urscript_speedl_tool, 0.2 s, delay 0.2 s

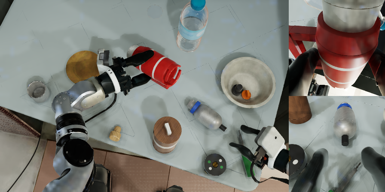R 229 886 172, -72 43 55, 61 1 79, 37. L 12 818 335, 87 10 48, -9 -93 35, 59. Camera 937, 0 95 30, 100 0 0

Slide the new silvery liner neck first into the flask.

speedl(in_tool([0.001, 0.001, -0.001, 0.00, 0.00, 0.00]), a=5) # right
rq_move(123) # right
speedl(in_tool([-0.036, -0.049, -0.031, -0.15, -0.17, -0.94]), a=5) # left
rq_move(88) # left
